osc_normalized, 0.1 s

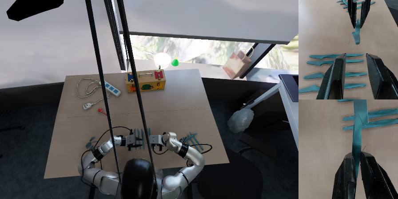R 235 -78 72, -4 36 -93, 100 4 -2, 9. L 228 28 99, 14 -90 -42, -99 -15 -1, 27. Camera 42 -28 1021, 47 3 -88, 9 -100 1

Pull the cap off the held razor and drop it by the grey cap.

[0.000, 0.000, 0.000, 0.000, 0.000, 0.000, 1.00, 0.002, -0.001, 0.002, 0.000, 0.000, 0.000, 0.33]
